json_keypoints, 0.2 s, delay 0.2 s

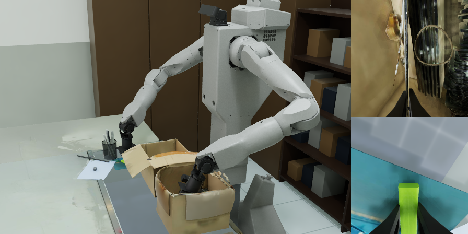R 561 -120 20, 0 0 -100, 93 38 0, 20. L 494 525 104, 40 -6 -91, -90 16 -41, 4. Camera 988 1747 974, -33 -88 -34, -93 36 0
{"right": {"points": [560.6, -120.2, 140.1, 542.5, -127.5, 20.0, 579.7, -112.4, 20.2]}, "left": {"points": [445.3, 532.7, 213.8, 483.1, 527.2, 99.5, 504.3, 523.5, 109.1]}}

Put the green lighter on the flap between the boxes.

{"right": {"points": [559.3, -118.5, 166.9, 550.4, -121.9, 46.9, 568.9, -114.3, 47.0]}, "left": {"points": [445.4, 532.8, 213.9, 484.8, 527.0, 100.3, 502.8, 523.8, 108.5]}}
